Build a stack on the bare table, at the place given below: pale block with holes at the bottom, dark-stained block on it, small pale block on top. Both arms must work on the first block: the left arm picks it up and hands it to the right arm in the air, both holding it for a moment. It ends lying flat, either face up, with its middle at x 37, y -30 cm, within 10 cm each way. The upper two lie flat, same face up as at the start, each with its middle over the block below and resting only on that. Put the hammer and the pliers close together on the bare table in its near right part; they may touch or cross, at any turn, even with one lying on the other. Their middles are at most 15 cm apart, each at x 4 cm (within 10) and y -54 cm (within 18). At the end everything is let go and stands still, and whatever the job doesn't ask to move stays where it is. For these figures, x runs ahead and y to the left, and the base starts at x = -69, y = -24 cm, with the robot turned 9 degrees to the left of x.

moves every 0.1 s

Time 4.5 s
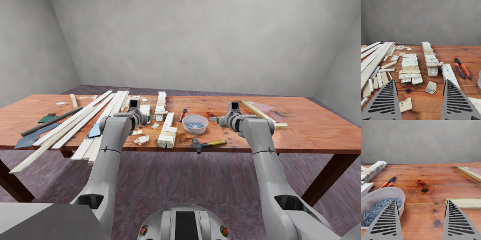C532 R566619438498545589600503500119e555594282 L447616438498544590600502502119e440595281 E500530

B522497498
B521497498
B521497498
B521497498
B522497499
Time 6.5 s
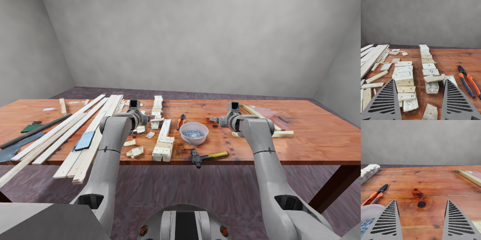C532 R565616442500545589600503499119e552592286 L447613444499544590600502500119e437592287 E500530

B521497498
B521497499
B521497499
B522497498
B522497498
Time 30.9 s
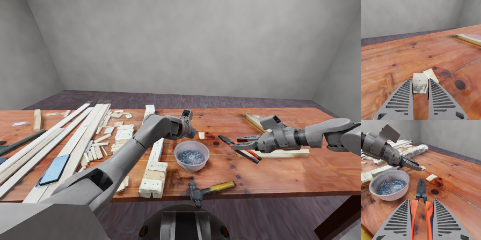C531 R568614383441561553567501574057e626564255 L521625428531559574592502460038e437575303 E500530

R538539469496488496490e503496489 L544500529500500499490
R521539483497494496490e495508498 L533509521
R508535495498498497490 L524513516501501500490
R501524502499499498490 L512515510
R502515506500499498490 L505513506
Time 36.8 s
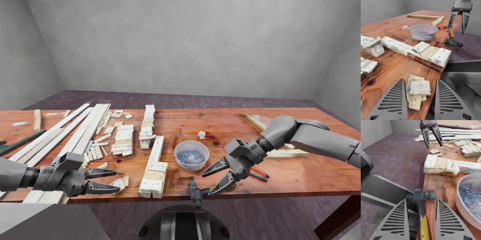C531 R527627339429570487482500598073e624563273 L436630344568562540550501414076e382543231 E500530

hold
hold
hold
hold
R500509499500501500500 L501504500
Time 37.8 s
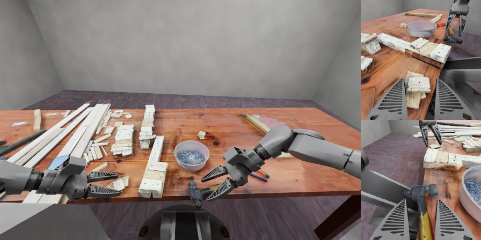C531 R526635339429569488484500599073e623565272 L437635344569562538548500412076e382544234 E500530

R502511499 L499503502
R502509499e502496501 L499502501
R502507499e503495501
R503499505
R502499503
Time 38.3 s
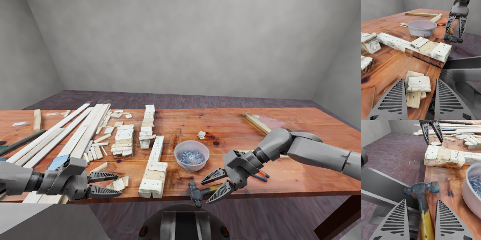C531 R526638338429569488484500599073e623565272 L437636344569562538548501412076e382545234 E500530

hold
hold
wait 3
R500500500500500500460 L500499500500500500460
R500500500500500500460 L500499500500500500460
R500500500500500500460 L500500500500500500460
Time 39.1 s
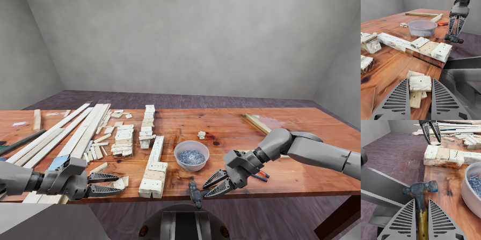C531 R527638339429570488484500599030e623564272 L437636344569562539549501413056e382545234 E500530

R500500499500500500471 L500500500500500500460
R500500499500500500471 L500500500500500500460
R500500499500500500472 L500500500500500500460
R500498500 L500490500500499500490
R500495500500501501490 L500480501500497500490
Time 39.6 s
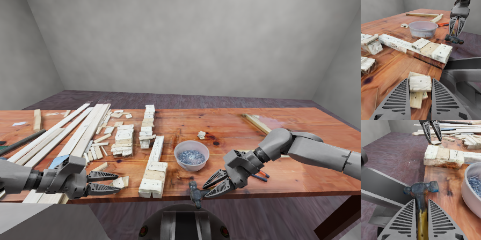C531 R527638339429569488484500599028e624564272 L436633345568562540550502413056e382544233 E500530

R501490500499502502490 L508469505499494500490
R501486500499502502474 L515463508499493499490
R503483500500503502475 L532471521499494499490
R506482502500505503475 L545482534499494499490
R511486504499506502490 L552488544500495500490
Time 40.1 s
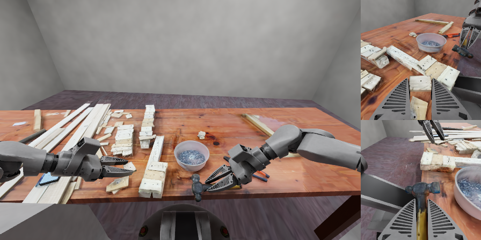C531 R529631340426567493491500600026e627560269 L450620356563562547560500420056e382542236 E500530

R514489506500505502490 L552492549500496501490
R515491508500505502490 L550490552501497501490e503512558
R516494509500506501490 L547485557503497501490e509523556
R516497510500506500490 L551480561504496500490
R516498510500506501490 L552478563505496500490
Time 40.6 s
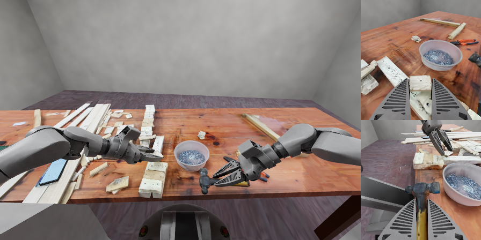C531 R537628345424565500501501600026e630554266 L476623378559564550565499424056e386550264 E500530

R517499511500506501490e501500492 L553478561504496499490
R517499511500506501490e500502492 L552482559503496499490
R515504505499506501490 L554485556502496499490
R515503506499505501490 L555487554502496499490
R517500511500505500490 L555489552502496499490
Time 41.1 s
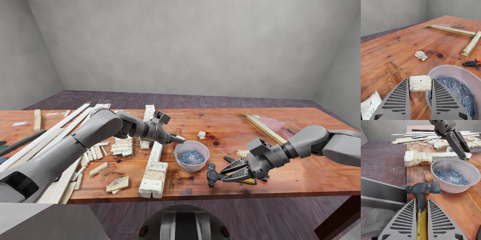C531 R546628351424565508511501599026e631554263 L502620405555563556571501429056e405563292 E500530

R516500511500506500490 L555490551501497499490
R515502511500507500490e499505492 L556491550500497499490
R515505510500506499490e497509492 L555491550501496499490
R512518500498506498490 L552498544501496499490
R509518500498505498490 L548504539501495499490
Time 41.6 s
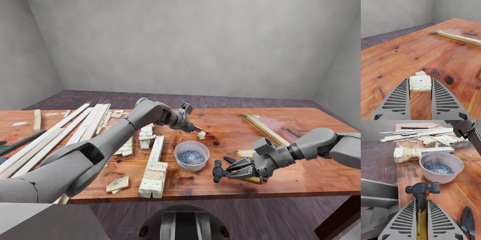C531 R553631356427566516522500598026e631555260 L526622429550563560576501435056e431561313 E500530

R506512503499504498490e496510496 L534514528500495499490
R503511502499503498490e494514496 L525521518500495499490
R500513496 L513523509500495499490
R499510495499501499490 L508521502500497499490
R500505499 L503518499500498500490
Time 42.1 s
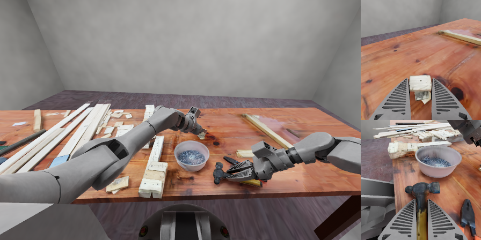C531 R554636357429568519526500597026e629558259 L534631437546562564581501441056e444561316 E500530

R500504499e494512497 L501514498
R500502500500500499490e492515497 L501509498500499500490
R498504496 L501507499e504506496
R498503496 L501504499
L503503497
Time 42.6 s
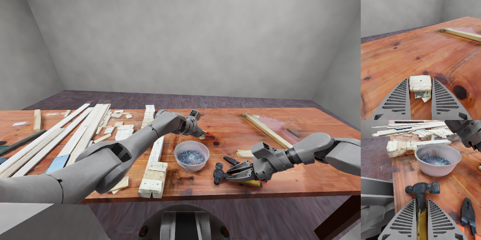C531 R555636357430569519527500596026e628562258 L534634437545562565582502442056e446562316 E500530

L501502498
hold
hold
hold
R500500500500500500517 L500500499500500499514
R500500500500500500517 L500500499500500500514
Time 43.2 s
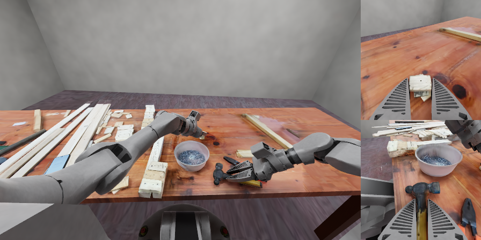C531 R554636357430569519526500596032e628562258 L534635436545562564582501442060e446563315 E500530

R500500500500500499516 L500499500500500500513
hold
R502501500
R502501501
hold
R501491500 L500490500
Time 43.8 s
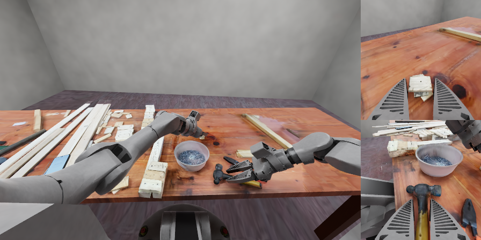C531 R554636357430569519526500597041e628561258 L534634436545562564582501442067e446563315 E500530

R501482500 L500481500
R506469497 L498467493
R514462495e505490494 L496459485
R523472492e501498492 L493469475
R525488487497500501500 L491482469
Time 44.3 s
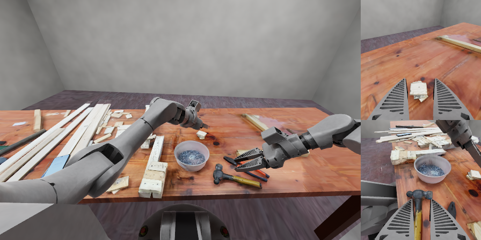C531 R562619358431569520526498596041e631556256 L532617431545561565582501443067e441565313 E500530

R522495491 L493493473
R513497493 L496498481
R504497495 L499501490
R500498497e498505500 L500502495
R498499497e497506500 L500502497
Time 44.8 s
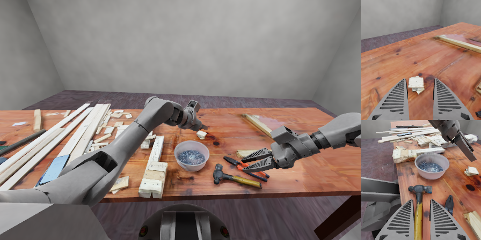C531 R567618356431569519526500596041e631555255 L531615425545561565582501442067e438569309 E500530

L500502498
L500503498
L500503498
L500502498
hold
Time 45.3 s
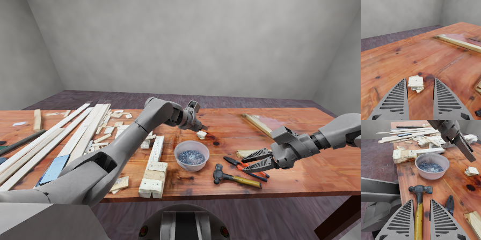C531 R567618356430569519526500596041e631556254 L531616424545562565582501442067e438569309 E500530

hold
hold
hold
hold
hold
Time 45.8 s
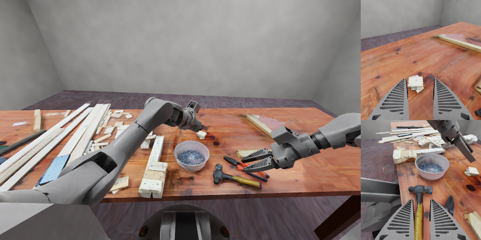C531 R567618356430569519526500596041e631556255 L531616424545562565582501442067e437569309 E500530

hold
hold
hold
hold
hold
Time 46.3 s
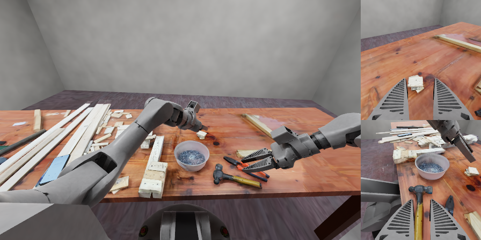C531 R567618356430569519526500596041e631556255 L531616424545562565582501442067e437569309 E500530

hold
hold
hold
hold
hold
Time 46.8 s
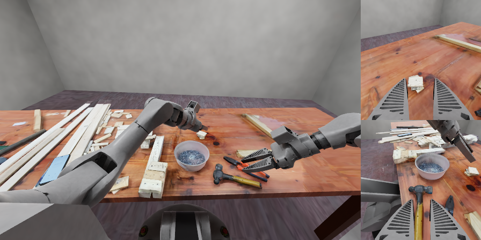C531 R567618356430569519526500596041e631556255 L531616424545562565582501442067e437569309 E500530

done
